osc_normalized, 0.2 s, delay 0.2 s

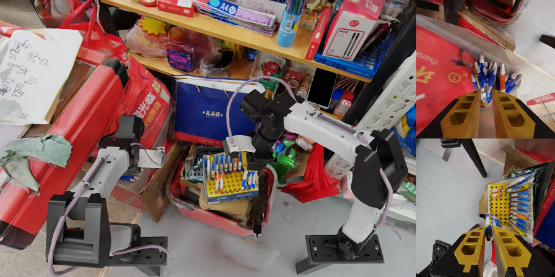R 215 -31 129, -25 33 -91, 96 17 -21, 10. L 257 326 71, 31 20 -93, -95 -4 -32, 15. Camera -158 87 959, 49 0 -87, -1 -100 0

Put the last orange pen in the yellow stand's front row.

[0.015, 0.010, -0.018, 0.000, -0.017, -0.006, 1.00, -0.029, -0.001, -0.047, -0.002, 0.022, 0.077, 0.70]
